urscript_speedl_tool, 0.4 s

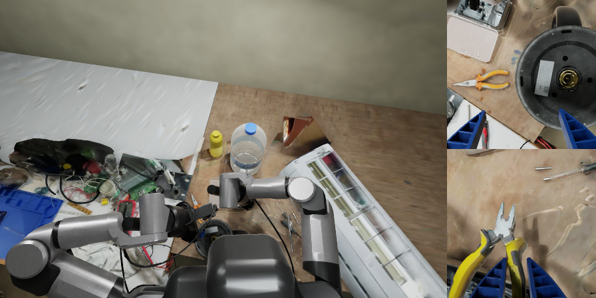R 121 1075 348, 42 88 20, 25 10 -96, 19. L -100 882 192, 32 93 18, 38 4 -92, 69. Camera 1150, -1 87 49, 100 1 0

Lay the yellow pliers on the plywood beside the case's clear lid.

speedl(in_tool([-0.088, -0.025, -0.067, 0.28, -0.22, -0.60]), a=5) # right
rq_move(255) # right
speedl(in_tool([-0.032, -0.014, -0.016, -0.05, 0.11, 0.03]), a=5) # left
rq_move(80) # left
